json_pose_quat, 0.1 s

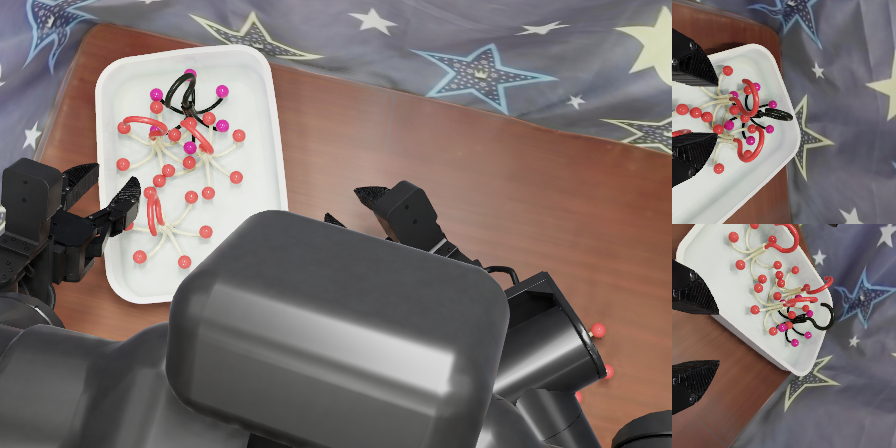R 276 33 185, 42 63 -65, 82 -58 -3, 41. L 241 321 202, 74 -9 -67, -11 -99 0, 42. Camera 38 -6 1179, 21 5 -98, 23 -97 0
{"right": {"position": [0.276, 0.033, 0.185], "rotation": [0.206, -0.809, -0.411, -0.367], "gripper": 0.041}, "left": {"position": [0.241, 0.321, 0.202], "rotation": [0.024, 0.911, -0.052, 0.408], "gripper": 0.042}}

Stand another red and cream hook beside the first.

{"right": {"position": [0.297, 0.097, 0.187], "rotation": [0.229, -0.781, -0.447, -0.372], "gripper": 0.042}, "left": {"rotation": [0.024, 0.911, -0.053, 0.408]}}
